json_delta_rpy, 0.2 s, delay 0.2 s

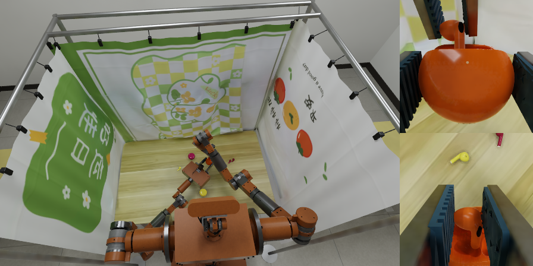R 500 -64 169, 16 -33 -93, -74 -66 10, 16. L 462 -40 142, 68 -73 -5, -73 -68 2, 48. Camera -118 41 1395, 54 -3 -84, -8 -100 -2

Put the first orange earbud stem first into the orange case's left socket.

{"right": {"position": {"x": -2.8, "y": 3.0, "z": 0.1}, "grip": 0.12}, "left": {"grip": 0.07}}
